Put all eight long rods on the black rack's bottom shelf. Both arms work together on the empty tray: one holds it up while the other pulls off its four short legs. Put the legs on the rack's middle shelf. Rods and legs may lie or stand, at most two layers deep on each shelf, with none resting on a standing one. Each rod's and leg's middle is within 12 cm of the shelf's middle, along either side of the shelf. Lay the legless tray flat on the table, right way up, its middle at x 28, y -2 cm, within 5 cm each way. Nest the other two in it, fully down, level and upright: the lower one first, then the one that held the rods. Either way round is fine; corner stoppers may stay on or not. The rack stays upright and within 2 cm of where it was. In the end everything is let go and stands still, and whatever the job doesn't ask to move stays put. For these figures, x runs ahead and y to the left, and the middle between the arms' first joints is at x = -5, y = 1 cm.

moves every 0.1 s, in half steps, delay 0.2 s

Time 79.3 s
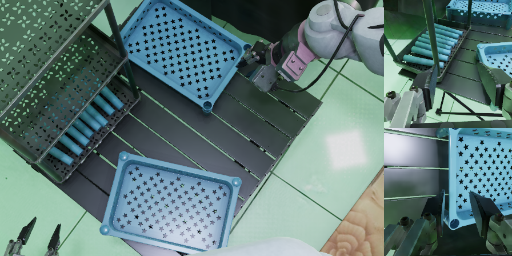C577 R527804350455589510425457550031e617678304 L432788266519549585598500478045e432695133

R497498497
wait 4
R493524504
R484550506
R478572505
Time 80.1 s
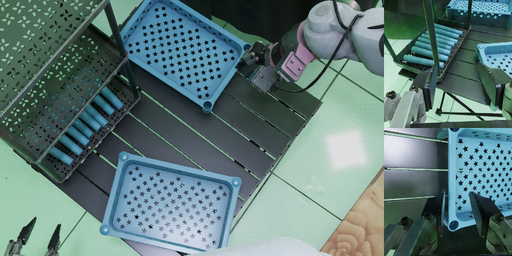C577 R526804350455589510425456549031e615679305 L432788266519549585598500478045e432695133

R477578509
R477568509
R482558508
R488540507
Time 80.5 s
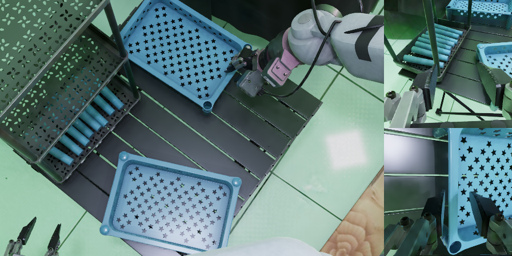C577 R521818351455589509424457549031e608686309 L432788266519549585598500478045e432695133

R493530504
R497516503502502500469
R500508502500500500469
R502502499500500500479
